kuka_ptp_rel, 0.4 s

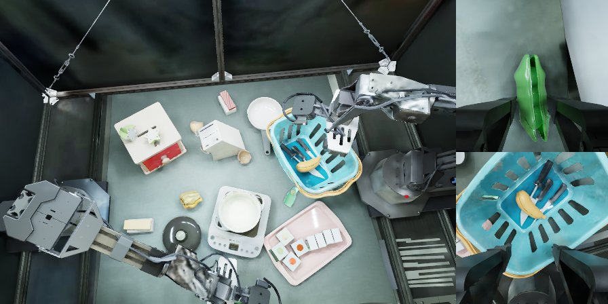R joints -20 -23 28 -1 84 2, 80 -251 203, 1 0 -100, 94 -35 1, 44. L joints -29 28 3 -5 44 -11, -254 40 25, -17 -19 -97, -95 28 12, 32. Camera -202 22 878, 38 -2 -93, -9 -100 -2

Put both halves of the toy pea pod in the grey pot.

R: GRIP(44.9)
L: PTP_REL {A1 1.40, A2 -5.01, A3 -2.06, A4 0.16, A5 4.39, A6 0.57}
L: GRIP(14.6)
